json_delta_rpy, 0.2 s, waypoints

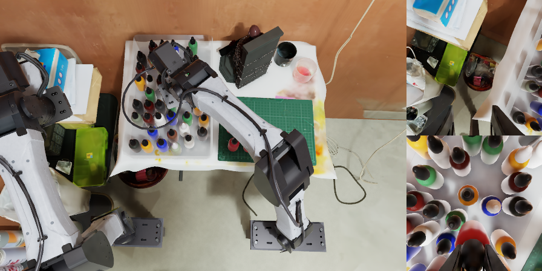R 372 88 149, 37 19 -91, 47 -88 0, 18. L 264 353 278, 44 20 -88, 42 -91 0, 31. Camera 4 7 897, 31 1 -95, 3 -100 0

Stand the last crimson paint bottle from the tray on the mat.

{"right": {"position": {"x": -7.3, "y": -6.3, "z": 20.4}, "rotation": {"roll": -0.7, "pitch": 0.7, "yaw": 0.0}, "grip": 0.00}, "left": {"position": {"x": 0.0, "y": -0.1, "z": -0.1}, "rotation": {"roll": 0.0, "pitch": 0.1, "yaw": 0.0}}}
